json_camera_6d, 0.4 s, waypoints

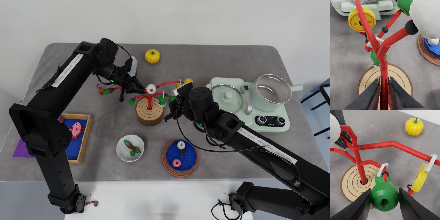R 35 -37 653, -48 -34 81, 83 -48 29, 33. L -87 -77 684, 71 37 60, -7 88 -47, 8. Camera 770, 4 -46 -89
{"right": {"position": [0.035, -0.037, 0.653], "rotation": [-0.287, -0.809, -0.512, 0.830, -0.477, 0.289], "gripper": 0.033}, "left": {"position": [-0.087, -0.077, 0.684], "rotation": [0.703, -0.292, -0.648, -0.067, 0.880, -0.470], "gripper": 0.008}}

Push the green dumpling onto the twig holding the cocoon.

{"right": {"position": [0.025, -0.046, 0.668], "rotation": [-0.286, -0.806, -0.518, 0.827, -0.480, 0.292], "gripper": 0.030}, "left": {"position": [-0.087, -0.071, 0.694], "rotation": [0.727, -0.283, -0.626, -0.072, 0.875, -0.479], "gripper": 0.000}}
